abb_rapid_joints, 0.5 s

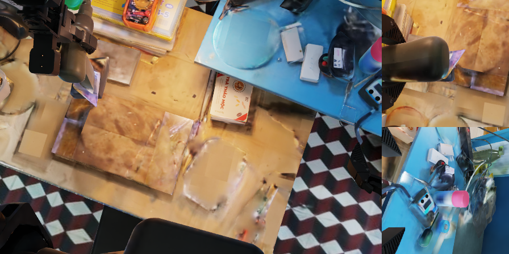R joints 28 -11 -34 -156 -5 67 42, 382 -336 296, 80 22 -56, 29 -96 3, 108. L joints 45 150 4 -87 -15 -40 -12, 436 359 227, 8 -5 -100, -15 99 -6, 57. Camera 157 12 1169, 17 4 -98, 25 -97 0
T_ROB_R: MoveAbsJ [27.6,-11.2,-33.6,-155.7,-5.0,66.8,42.3], vmax, fine, tool0;
T_ROB_R: g_MoveTo 107.8;
T_ROB_L: MoveAbsJ [45.4,149.7,4.4,-87.4,-15.0,-40.4,-11.5], vmax, fine, tool0;
T_ROB_L: g_MoveTo 57.1;

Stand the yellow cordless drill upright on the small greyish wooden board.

T_ROB_L: MoveAbsJ [47.3,150.5,5.9,-82.5,-18.6,-43.3,-7.9], vmax, fine, tool0;
T_ROB_L: g_MoveTo 16.8;
